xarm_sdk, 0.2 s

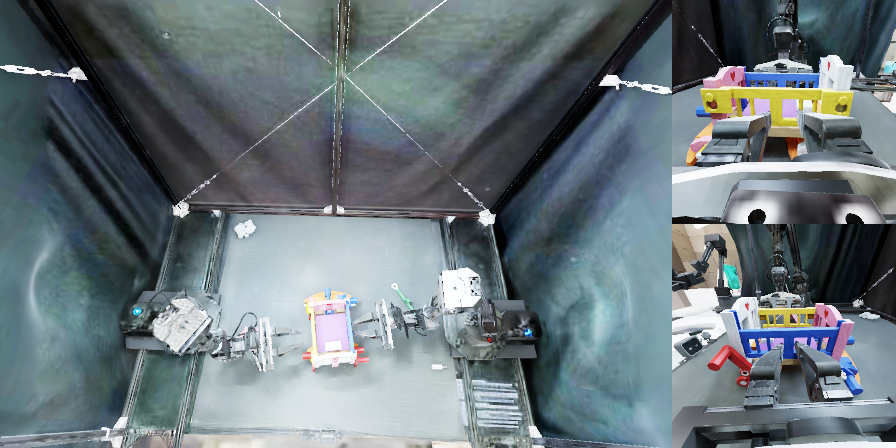R -28 -66 94, -15 99 1, 99 15 0, 15. L -61 100 103, 18 -98 2, -98 -18 1, 26. Camera -262 9 1215, 47 -1 -88, 2 -100 2
right.set_servo_cartesian([-27.6, -66.2, 94.2, -18.9, -89.4, -62.4])
right.set_gripper_position(211)
left.set_servo_cartesian([-61.4, 99.7, 102.9, 17.4, -88.9, 82.7])
left.set_gripper_position(358)

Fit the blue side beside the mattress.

right.set_servo_cartesian([-29.3, -61.5, 93.2, 32.5, -89.4, -111.9])
right.set_gripper_position(0)
left.set_servo_cartesian([-61.4, 99.7, 103.0, 15.5, -88.9, 84.7])
left.set_gripper_position(359)
